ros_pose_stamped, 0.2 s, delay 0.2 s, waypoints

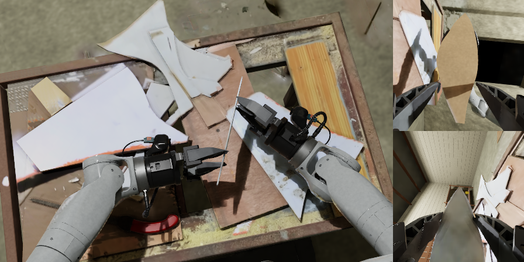R 409 -147 173, 77 64 3, 6 -3 -100, 65. L 300 -81 175, 0 -100 -3, 8 -3 100, 78. Camera 98 13 1205, 26 -5 -97, -19 -98 0
right_pose: {position: {x: 0.4086, y: -0.1469, z: 0.1725}, orientation: {x: -0.640, y: 0.274, z: -0.323, w: 0.641}}
right_gripper: {position: 0.0646}
left_pose: {position: {x: 0.2995, y: -0.0809, z: 0.1748}, orientation: {x: 0.718, y: 0.031, z: -0.027, w: 0.694}}
left_gripper: {position: 0.0780}

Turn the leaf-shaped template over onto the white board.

right_pose: {position: {x: 0.4093, y: -0.1473, z: 0.1719}, orientation: {x: -0.641, y: 0.273, z: -0.323, w: 0.640}}
right_gripper: {position: 0.0500}
left_pose: {position: {x: 0.2991, y: -0.0795, z: 0.1744}, orientation: {x: 0.716, y: 0.031, z: -0.027, w: 0.697}}
left_gripper: {position: 0.0502}
